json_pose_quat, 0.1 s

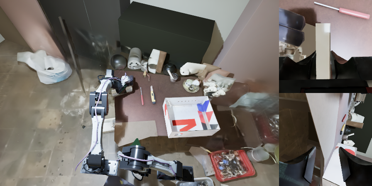R 175 17 29, 88 29 -38, 38 7 92, 51. L 571 143 74, 31 -71 -63, -91 -41 2, 27. Camera -98 7 1093, 54 1 -84, 7 -100 3
{"right": {"position": [0.175, 0.017, 0.029], "rotation": [0.313, 0.505, 0.660, 0.460], "gripper": 0.051}, "left": {"position": [0.571, 0.143, 0.074], "rotation": [0.238, 0.760, -0.489, 0.355], "gripper": 0.027}}

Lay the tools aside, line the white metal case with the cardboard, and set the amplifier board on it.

{"right": {"position": [0.178, 0.017, 0.024], "rotation": [0.317, 0.506, 0.661, 0.454], "gripper": 0.052}, "left": {"rotation": [0.239, 0.760, -0.489, 0.355], "gripper": 0.000}}
